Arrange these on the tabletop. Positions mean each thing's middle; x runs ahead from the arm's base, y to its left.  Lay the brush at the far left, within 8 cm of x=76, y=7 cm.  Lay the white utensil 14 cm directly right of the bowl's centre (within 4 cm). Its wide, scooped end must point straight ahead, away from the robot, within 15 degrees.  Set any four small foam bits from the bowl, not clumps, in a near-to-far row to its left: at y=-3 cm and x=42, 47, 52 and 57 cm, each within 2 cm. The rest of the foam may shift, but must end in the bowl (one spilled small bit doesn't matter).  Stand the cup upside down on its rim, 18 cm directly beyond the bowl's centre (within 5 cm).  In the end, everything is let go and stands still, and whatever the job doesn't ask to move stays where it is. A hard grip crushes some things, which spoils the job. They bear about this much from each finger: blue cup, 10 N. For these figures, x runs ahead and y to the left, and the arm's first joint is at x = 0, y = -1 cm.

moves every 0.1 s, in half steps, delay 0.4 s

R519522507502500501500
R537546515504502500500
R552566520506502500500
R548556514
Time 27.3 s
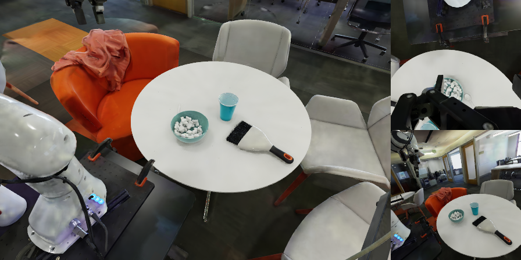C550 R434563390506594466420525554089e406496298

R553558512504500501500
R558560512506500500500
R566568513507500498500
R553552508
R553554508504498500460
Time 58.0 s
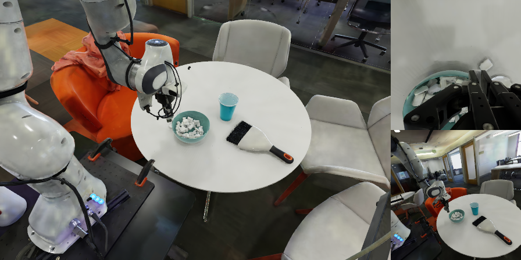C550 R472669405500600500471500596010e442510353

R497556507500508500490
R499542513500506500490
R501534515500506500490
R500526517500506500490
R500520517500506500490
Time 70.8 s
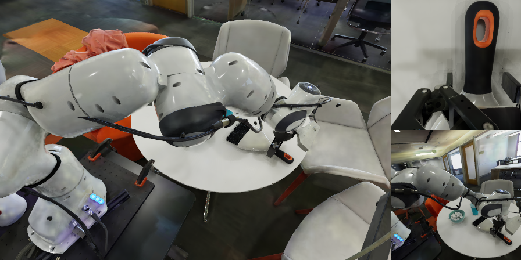C550 R587689376498600501439500421067e496565328

R506504500497500497460
R506504500497500497460
R504506500496500499460
R503506499496502499460
R503504499498502499464
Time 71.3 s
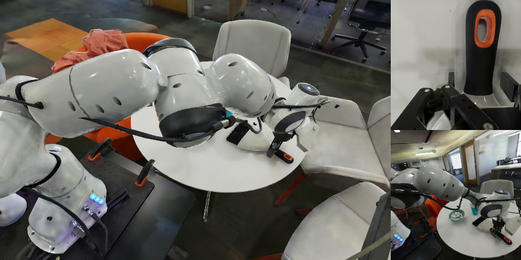C550 R588689376499600502439501420053e496565328

R503504499498502499464
R501504498498502499464
R501504498
R501504498
R501504498
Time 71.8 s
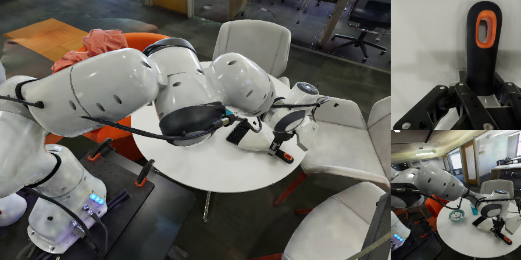C550 R588689376500600500440500420036e496565328

R501504498
R501504498
R500504500
R498504499
R498504499
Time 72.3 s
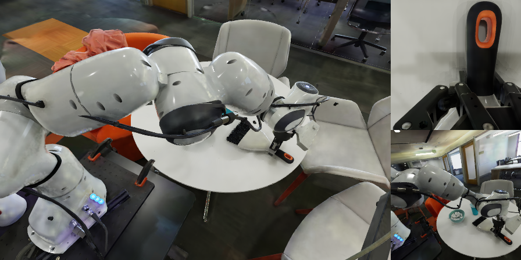C550 R588689376500600500440500420036e496565329

R498504499
R498504499
R498504499
R498504499
R498504499
R498504499
R498504499
R498504499
R498504499
R490480494
R478456489
R478418485
R475378482
R477336482
R475354488
R465344491
R450342502502498507490
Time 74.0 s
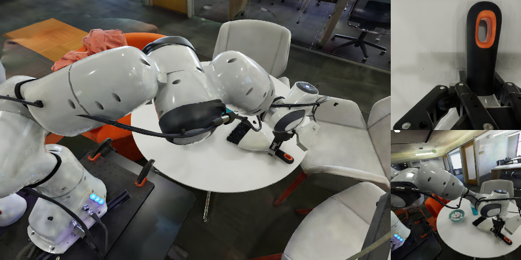C550 R588686375501600500439500421036e496561328

R440330511501498509490
R443364510501498509490
R427392527501508509490
R416424545502518507490
R407442556502524507490
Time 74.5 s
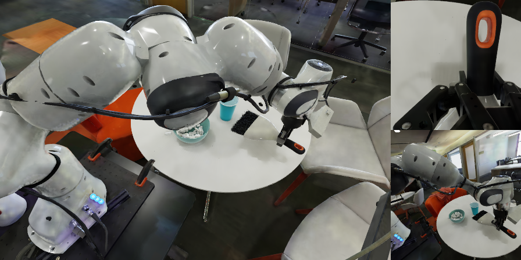C550 R590663374503600500439502421036e492548326

R402452565502526507490
R400456568502526505490
R400458568501526503490
R422460545501518503490
R422462540502518501490
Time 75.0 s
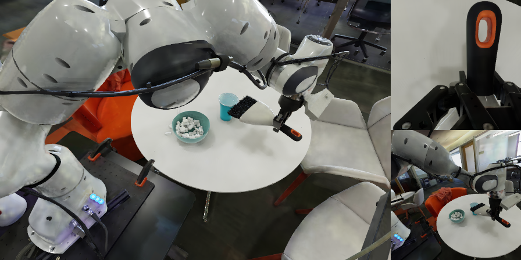C550 R582653383501600499430500428036e488538327

R419462542502520501490
R413464548502522501490
R423462537502516501490
R423462539500518500490
R420462540500520500490
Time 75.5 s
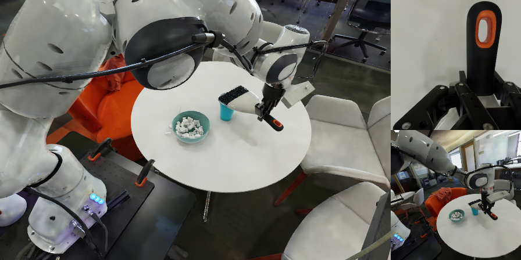C550 R570653395500600500420500439036e484534332

R413462548500524500490
R426462536500518500490
R423462537500518500490
R421462538501520498490
R414464544503524499490
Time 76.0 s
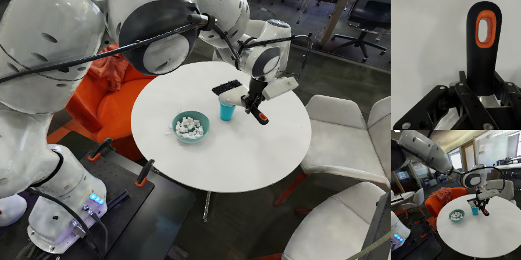C550 R559653405499600500413499451036e481531336

R427464532500518500490
R425462533500518500490
R424462535500520500490
R417464543500524500490
R430464531500518500490
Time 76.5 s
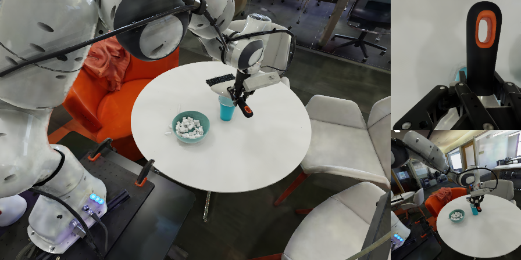C550 R548653416500600500407500463036e477529341

R427464534501518498490
R426464536503520499490
R417464543503522499490
R431464529502518501490
R427464532500518500490
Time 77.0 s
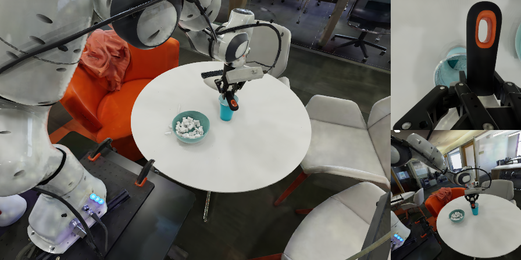C550 R537653426500600499403499475036e473527346

R427464534500520500490
R419466542500524500490
R435466530500518500490
R433466534500518500490
R432464536500520500490
